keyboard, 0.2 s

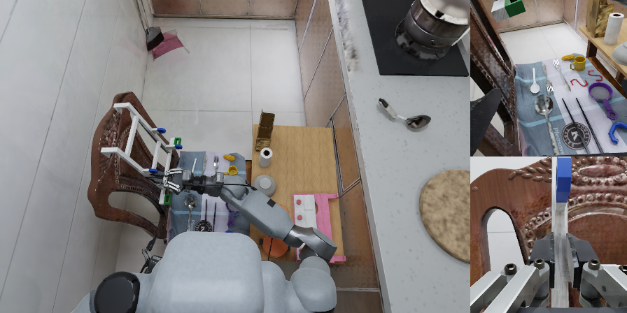R -282 935 346, -95 -31 7, 6 2 100, 14. L -220 1090 165, 24 38 89, 97 -1 -26, 100. Camera 1420, 1 91 41, 100 -1 0

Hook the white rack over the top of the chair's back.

R> a3 r1 s1 i1 x14
